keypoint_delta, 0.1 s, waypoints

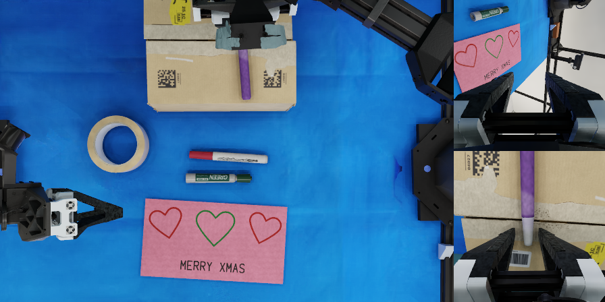R 37 714 221, 2 96 -29, -100 0 -7, 30. L -158 645 -64, 87 49 1, 49 -87 -1, 39. Camera 851, 2 100 3, 100 -2 0

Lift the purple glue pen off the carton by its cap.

R497502497506500502497500499 L500501500503494501499502501
